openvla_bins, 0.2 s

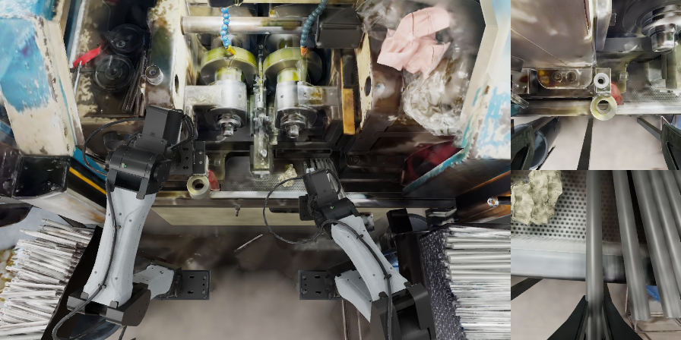R 163 95 1020, -3 -1 100, 100 -7 3, 12. L -178 -35 809, 0 -13 99, 100 0 0, 98. Camera 1064, 0 -32 -95

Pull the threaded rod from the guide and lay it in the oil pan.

128 129 132 128 128 128 0 128 128 128 128 128 128 255
